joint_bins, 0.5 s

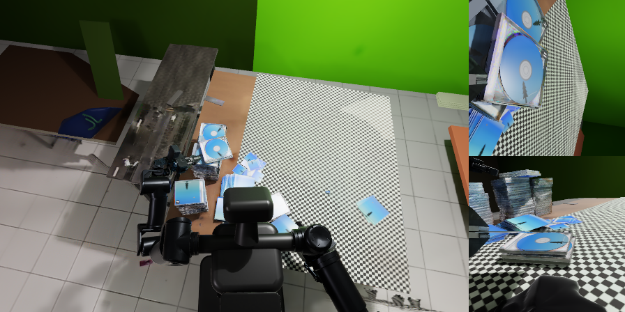R joints 86 -22 -20 -129 -99 25 29, 100 -234 103, 80 52 -31, -30 -11 -95, 1. L joints -3 27 10 -120 4 44 -72, 457 215 230, 44 -80 -41, -87 -48 0, 0. Camera -170 34 1365, 49 0 -87, -2 -100 -1

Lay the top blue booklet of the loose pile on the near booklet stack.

86 111 157 126 138 136 101 0 128 128 128 128 128 128 128 0
